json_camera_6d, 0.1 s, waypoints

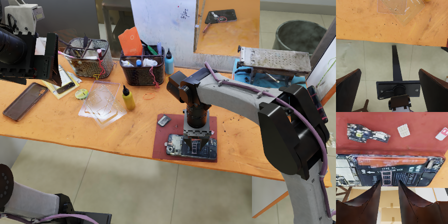R 88 106 749, 7 59 80, 99 3 -11, 26. L -301 -77 558, 10 10 99, 99 6 -11, 87. Camera 712, -4 -56 -83
{"right": {"position": [0.088, 0.106, 0.749], "rotation": [0.093, -0.807, 0.584, 0.993, 0.032, -0.114], "gripper": 0.026}, "left": {"position": [-0.301, -0.077, 0.558], "rotation": [0.069, -0.993, 0.093, 0.992, 0.059, -0.109], "gripper": 0.087}}

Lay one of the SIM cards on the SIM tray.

{"right": {"position": [0.083, 0.076, 0.722], "rotation": [0.149, -0.815, 0.561, 0.988, 0.096, -0.123], "gripper": 0.026}, "left": {"position": [-0.301, -0.077, 0.558], "rotation": [0.070, -0.993, 0.092, 0.992, 0.059, -0.109], "gripper": 0.087}}
